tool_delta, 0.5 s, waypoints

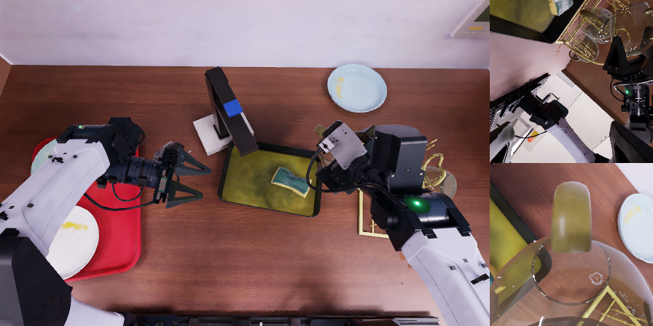R 208 523 229, -9 72 69, 72 -44 55, 93. L -94 530 158, 93 36 -9, 35 -78 52, 65. Camera 707, 0 93 36, 100 0 0

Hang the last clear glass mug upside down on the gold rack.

R464630502517455557459 L500500500500500500501
